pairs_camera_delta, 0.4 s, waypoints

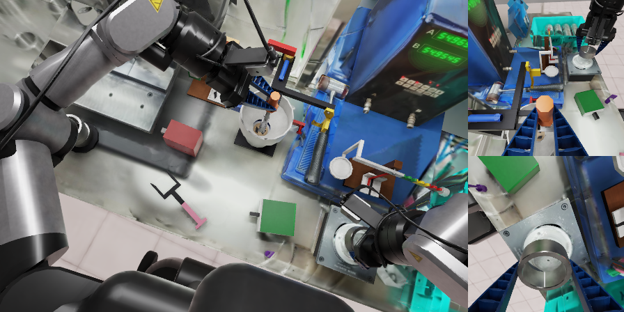R 292 195 706, -5 28 96, 70 -67 24, 68. L 76 -109 638, 78 43 46, -34 90 -27, 18. Camera 882, 6 -26 -96

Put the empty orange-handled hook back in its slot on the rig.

R: position x=+6 y=+3 z=+2 rotation rx=-2.7 ry=+2.9 rz=-0.7 grip=-19 | L: position x=-1 y=+0 z=+0 rotation rx=+0.1 ry=+0.0 rz=-0.2 grip=-18
